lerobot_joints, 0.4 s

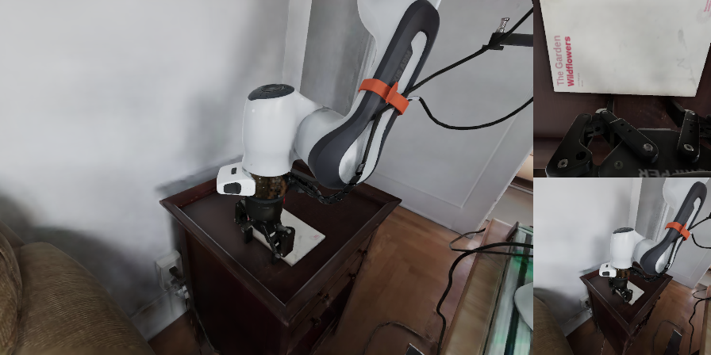R joints -18 43 31 -129 -60 156 -30, 453 176 244, -1 -1 -100, -100 -6 1, 79. Camera 181 465 675, 59 -62 -52, -70 -72 7
{"j1.pos": -18.0, "j2.pos": 43.2, "j3.pos": 31.0, "j4.pos": -128.7, "j5.pos": -59.8, "j6.pos": 155.6, "j7.pos": -30.4, "grip.pos": 90}

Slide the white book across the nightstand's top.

{"j1.pos": -20.5, "j2.pos": 43.0, "j3.pos": 29.6, "j4.pos": -130.6, "j5.pos": -63.8, "j6.pos": 157.8, "j7.pos": -36.6, "grip.pos": 89}
